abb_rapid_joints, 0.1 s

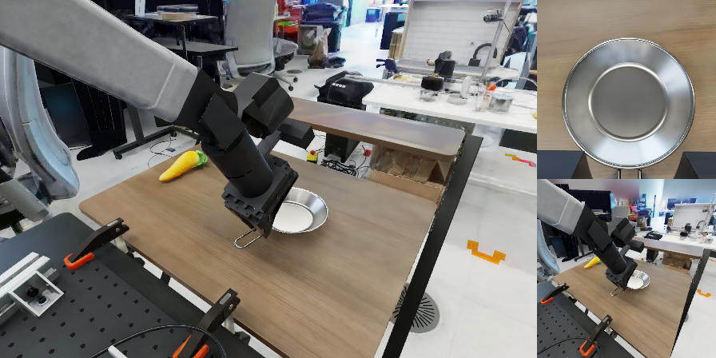R joints -9 124 86 -21 -4 -4, 479 -68 54, 51 -1 -86, -6 -100 -2, 20. Camera 192 -316 394, 66 52 -54, 61 -79 -1
MoveAbsJ [-9.0,124.3,86.0,-21.3,-3.7,-4.4], vmax, fine, tool0;
g_MoveTo 20.4;

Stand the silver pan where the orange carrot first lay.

MoveAbsJ [-14.8,120.4,81.4,-17.8,-8.4,-11.8], vmax, fine, tool0;
g_MoveTo 5.9;
